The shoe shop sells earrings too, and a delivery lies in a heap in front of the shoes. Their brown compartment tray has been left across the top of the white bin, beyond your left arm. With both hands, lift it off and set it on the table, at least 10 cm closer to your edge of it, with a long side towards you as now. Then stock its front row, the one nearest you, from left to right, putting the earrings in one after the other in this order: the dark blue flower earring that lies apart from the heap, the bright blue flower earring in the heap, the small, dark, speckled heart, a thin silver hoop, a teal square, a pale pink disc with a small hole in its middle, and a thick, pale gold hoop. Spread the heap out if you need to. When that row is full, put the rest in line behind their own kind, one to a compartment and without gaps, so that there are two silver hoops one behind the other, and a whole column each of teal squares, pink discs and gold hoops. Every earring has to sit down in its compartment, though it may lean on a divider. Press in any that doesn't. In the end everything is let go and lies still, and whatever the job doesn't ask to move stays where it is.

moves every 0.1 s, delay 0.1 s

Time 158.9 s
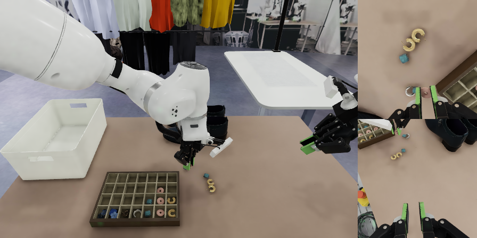C535 R589593353447582522539500592023e599522222 L509630371499600499441499419021e426513303

L452501482501498499490
L461503485500498499490
L479510492500498500490
L490514496
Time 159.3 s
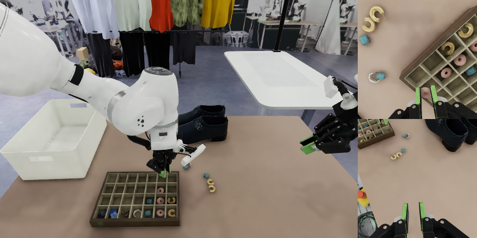C535 R589593353447582522539500592023e599522222 L491631364500600500444500417021e417508292

L499511498
L500507500
hold
hold
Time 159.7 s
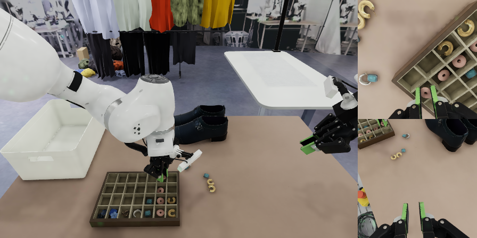C535 R589593353447582522539500592023e599522222 L490635363500600500444500417021e417508292

hold
hold
L500500501500499500514
L500499500500499500506
L500498500500500500506
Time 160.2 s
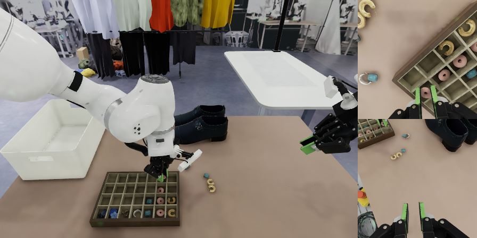C535 R589593353447582522539500592023e599522222 L490635363500600500445500417021e417508292

L500498499
L504490500
L508483501
L524485503499498500500
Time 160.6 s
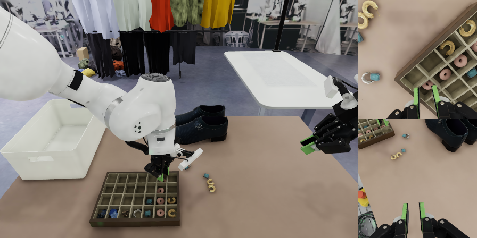C535 R589593353447582522539500592023e599522222 L491633364500600501445500417026e418508293

L537494505
L553503508
L558503512500498501500
L554500510
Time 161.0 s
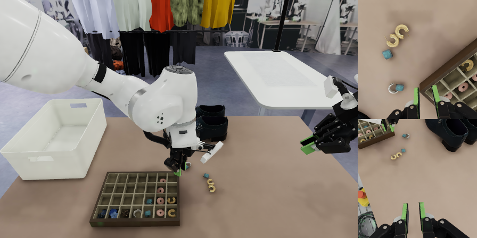C535 R589593353447582522539500592023e599522222 L505631366500600500446500416026e422510298

L547500509500498501500
L534500507
L527499506500498500500
L513499502
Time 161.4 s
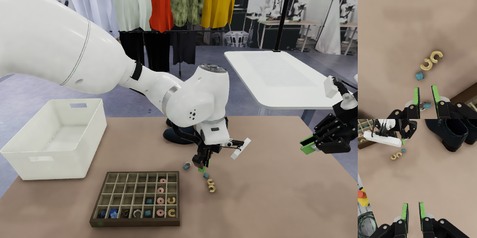C535 R589593353447582522539500592023e599522222 L526631370500600500448500414026e433518308

L504499500
hold
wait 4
L499510499
L499521500
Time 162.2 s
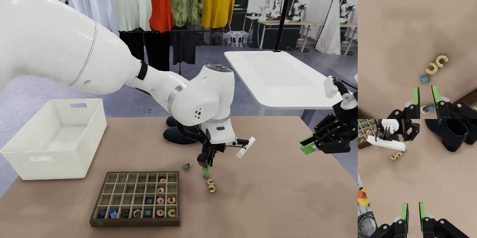C535 R589593353447582522539500592023e599522222 L528631370500600500449500414026e435520310

L501527501
L502524502
L501513501
L501508501
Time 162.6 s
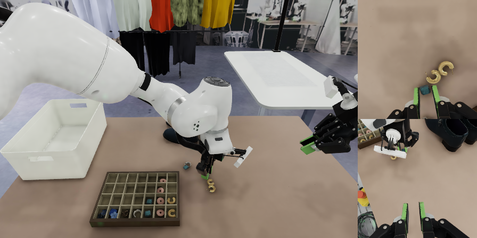C535 R589593353447582522539500592023e599522222 L528641370500600500449500414026e437522312

L501504501
L501503501
L501502501500500500473
L501501501500500500473
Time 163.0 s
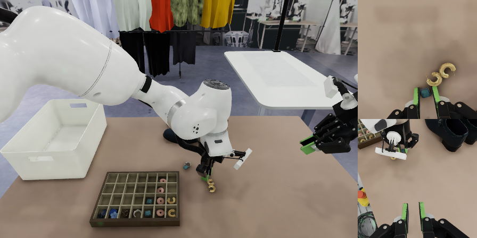C535 R589593353447582522539500592023e599522222 L528642370500600500449500414026e438523313

L501501500500500500477
L501501500500500500482
L500497500500500500482
L500493500500500500482
L500482500
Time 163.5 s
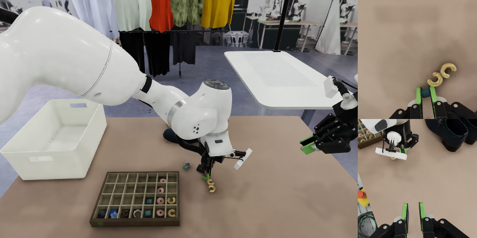C535 R589593353447582522539500592023e599522222 L528642370500600500449500414018e438523313

L499473499
L499471498
L498477498
L499490498
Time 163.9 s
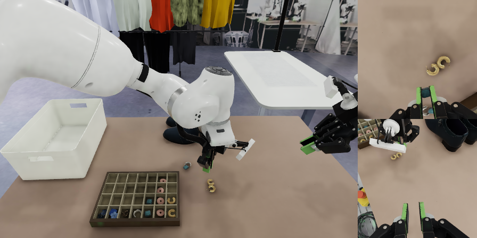C535 R589593353447582522539500592023e599522222 L528632371500600501449500414018e436520310

L499497499
hold
hold
hold
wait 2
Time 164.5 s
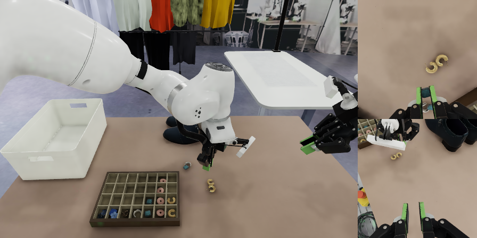C535 R589593353447582522539500592023e599522222 L528631371500600500449500414018e435520309

hold
L489499495500504500490
L478499492500509500490
L463499487500510500490
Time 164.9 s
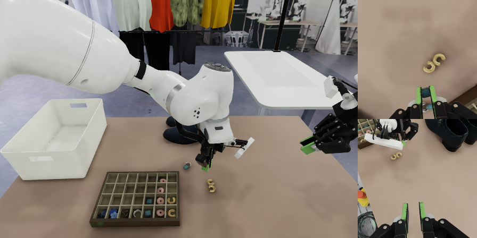C535 R589593353447582522539500592023e599522222 L525631370499600500445499416018e433518308

L457499484500510499490
L449500480500510499490
L444499479500510499490
L442499479500510499490
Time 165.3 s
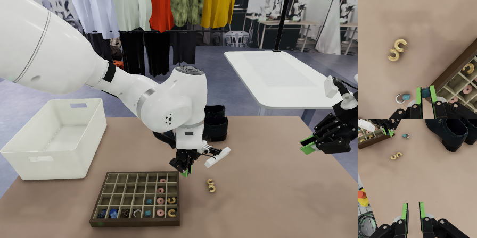C535 R589593353447582522539500592023e599522222 L507630363499600499433499426018e423511298

L445499480501510499490
L454502483501509499490
L463504486500509500490
L480509493500508500490
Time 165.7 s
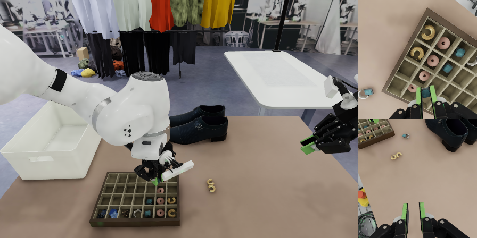C535 R589593353447582522539500592023e599522222 L487630355499600500424500435018e412506284

L491513497500506499490
L499511499500503499490
L500507500
L501501502
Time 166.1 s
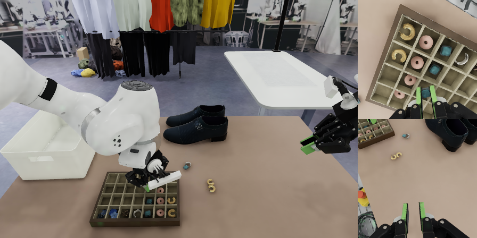C535 R589593353447582522539500592023e599522222 L481635353500600500419500442018e411505282

hold
hold
hold
hold
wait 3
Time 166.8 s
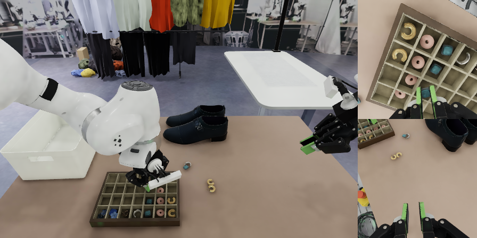C535 R589593353447582522539500592023e599522222 L481635353500600500419500442018e411505282

hold
L500499500500500500514
L500499500500500500510
L500499499500500500510
L500498499
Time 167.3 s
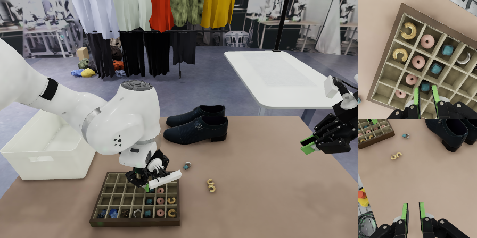C535 R589593353447582522539500592023e599522222 L481635354500600500419500442027e411505282

L504491500500501500500
L508483501500503500500
L524485504500506500500
L536493506500508500500
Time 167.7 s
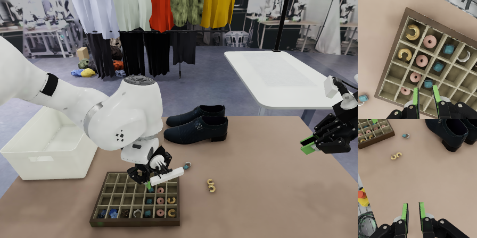C535 R589593353447582522539500592023e599522222 L484631354500600500417500445028e412506283

L551502510500509501500
L556503512499509501500
L559500513499509501500
L558500512500509500500
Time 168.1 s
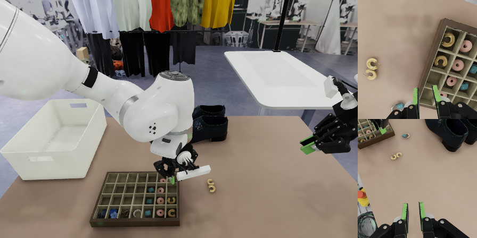C535 R589593353447582522539500592023e599522222 L505631358500600500410500457028e421509294

L552500511500508500500
L546500509500508500500
L534499508500509501500
L527499506500509501500
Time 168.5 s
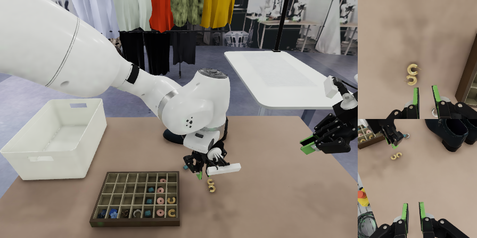C535 R589593353447582522539500592023e599522222 L526631362500600501405500469028e431516305

L513499502499505500500
L504499501
L498499500
L500498499
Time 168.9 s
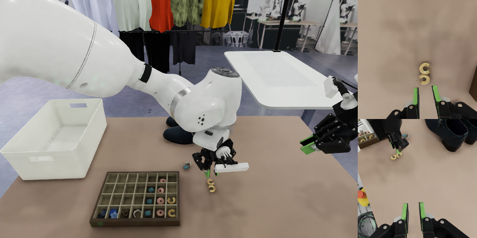C535 R589593353447582522539500592023e599522222 L531631364499600500403500475028e435519308

L501498498
hold
hold
hold
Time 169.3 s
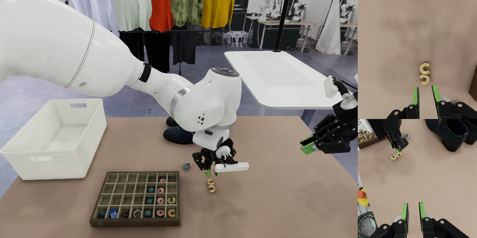C535 R589593353447582522539500592023e599522222 L531631363500600500403500475028e435519308

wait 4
L500502500500508500509
L500503500500516500509
L500505501500518500500
L501505502500518500495
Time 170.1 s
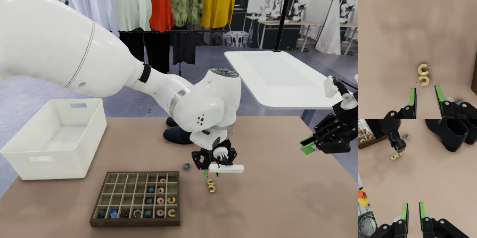C535 R589593353447582522539500592023e599522222 L531631363500600500401500490037e435519308

L502508502500526500495
L503511503501534500500
L503511503500536500500
L503509503500536500500
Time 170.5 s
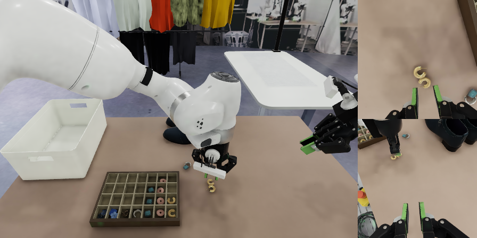C535 R589593353447582522539500592023e599522222 L531635363500600500405500532032e435520311

L502512502500520500500
L501518502500504500500
L501518501
L501511502
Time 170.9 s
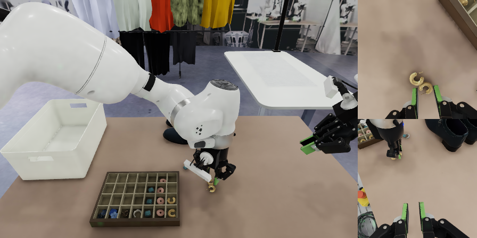C535 R589593353447582522539500592023e599522222 L531639363500600499416500554032e436522313

L500503502
hold
L501502500501500500468e497502506
L501502501501500500468e496503507
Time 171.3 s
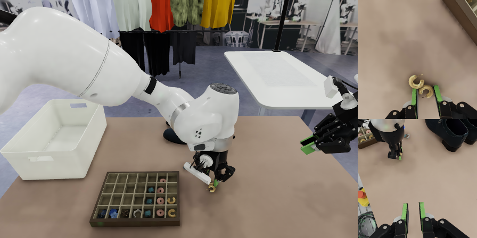C535 R589593353447582522539500592023e599522222 L531642364500600499416500554030e436523315

L500502501500500500471
L500502501500500500476
L501498500500500500476
L501494500500500500476
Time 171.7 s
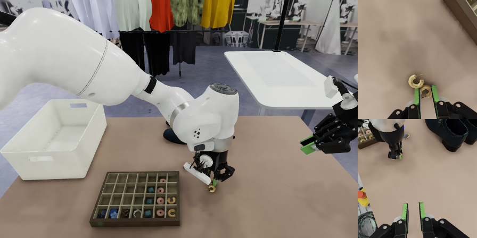C535 R589593353447582522539500592023e599522222 L531642364500600500416500555024e435523316

L500483501
L499472501
L499470500
L499476500
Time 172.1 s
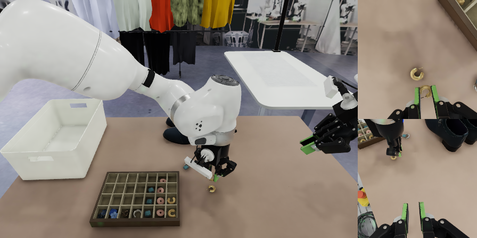C535 R589593353447582522539500592023e599522222 L532635364500600500416500554024e434522314

L499490500
L499497500
hold
Le497501505
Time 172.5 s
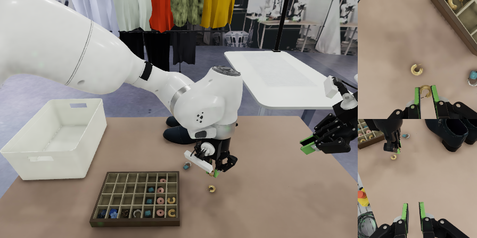C535 R589593353447582522539500592023e599522222 L532631364500600500416500554024e433520312

Le497501505
L499500502
hold
hold
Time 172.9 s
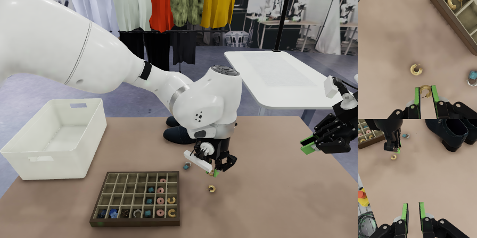C535 R589593353447582522539500592023e599522222 L531631364500600500416500555024e432520313

hold
hold
hold
hold
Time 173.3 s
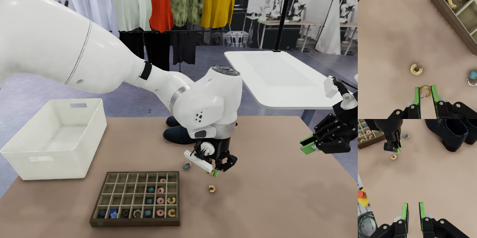C535 R589593353447582522539500592023e599522222 L531630364500600500416500555024e432520313

hold
hold
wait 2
L490500497500486500490
L479500494500471500490
